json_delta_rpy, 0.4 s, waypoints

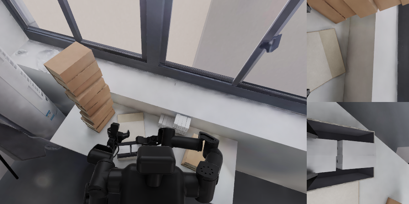R 272 115 74, -11 66 -75, 99 16 0, 52. L 359 235 221, 81 -9 -58, -13 -99 -4, 107. Camera -84 15 1325, 52 0 -85, 5 -100 3

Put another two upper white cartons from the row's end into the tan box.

{"right": {"position": {"x": -1.3, "y": -0.6, "z": -1.0}, "grip": 0.60}}
